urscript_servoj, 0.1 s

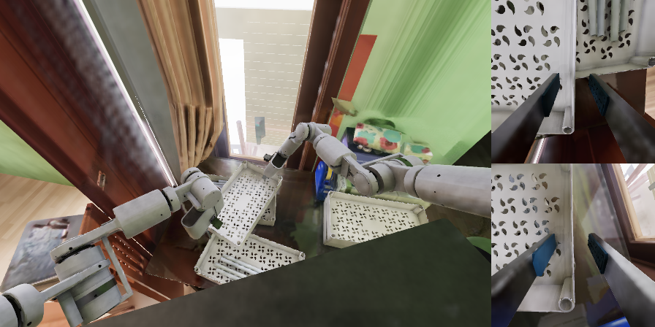R joints -45 87 86 -33 21 63 -49, 613 -246 87, 25 24 -94, 68 -73 0, 45. L joints -128 -116 161 -41 -32 78 72, 410 39 91, -4 -2 -100, -69 72 1, 40. Torso joints 329. Base. Head -16 52. Camera 59 -16 853, 63 -15 -76, -26 -97 -3
servoj([-0.7931, 1.5160, 1.4978, -0.5702, 0.3683, 1.1005, -0.8539]) # right
rq_move(133) # right
servoj([-2.2406, -2.0167, 2.8129, -0.7101, -0.5562, 1.3677, 1.2653]) # left
rq_move(146) # left
set_torso([0.329])
set_base([0.000, 0.000, 0.0000])
set_head([-0.2775, 0.9082])

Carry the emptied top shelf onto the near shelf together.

servoj([-0.7797, 1.5170, 1.5027, -0.5504, 0.3683, 1.0975, -0.8621]) # right
rq_move(255) # right
servoj([-2.2674, -2.0169, 2.8790, -0.6834, -0.6215, 1.3395, 1.2532]) # left
rq_move(255) # left
set_base([0.000, 0.000, -0.0005])
set_head([-0.2773, 0.9072])
